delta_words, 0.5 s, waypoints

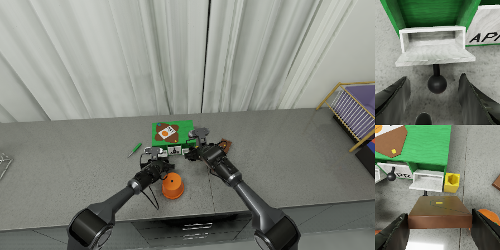R 52 674 453, -17 76 62, 97 2 24, 58. L -134 812 475, 2 73 68, 100 0 -4, 45. Camera 854, 0 75 66, 100 0 0

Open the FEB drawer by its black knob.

R left 161 down 31 away 11 tipaway 6 cw 1 tipleft 13 close 10 L left 118 up 105 near 104 tipaway 2 cw 4 tipright 3 open 1
